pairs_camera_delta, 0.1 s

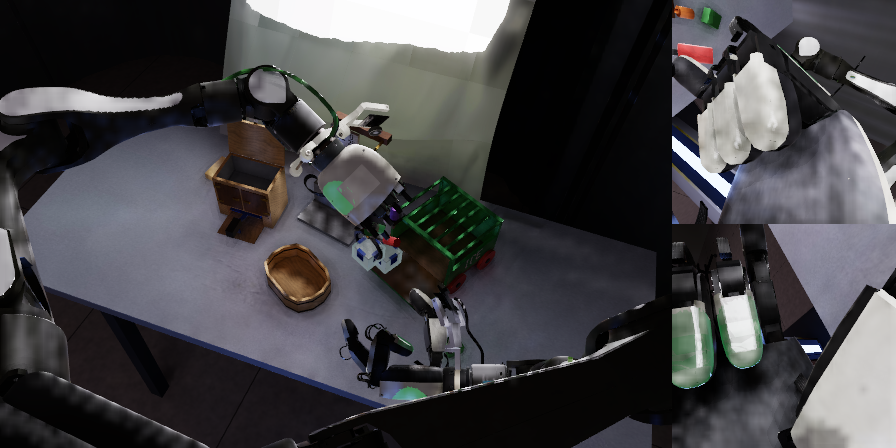R 67 131 853, -34 -60 72, 92 -37 13, 89, tips 27 131 78, 29 18 88, 26 77 6, 42 73 -5, 58 70 -17. L 51 -16 881, 6 54 84, 67 60 -43, 25, tips 19 -93 72, 21 -47 86, 10 -74 11, 26 -74 1, 43 -74 -10. Camera 880, 0 -63 -77

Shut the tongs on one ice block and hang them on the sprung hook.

R: position x=+1 y=+0 z=+1 rotation rx=+0.1 ry=+0.7 rz=+0.3 grip=+6 thumb thumb_x=+0 thumb_y=-1 thumb_z=+0 index index_x=+0 index_y=+1 index_z=+0 | L: position x=-52 y=-26 z=+25 rotation rx=+0.0 ry=-3.2 rz=-3.3 grip=-24 thumb thumb_x=+0 thumb_y=+0 thumb_z=+0
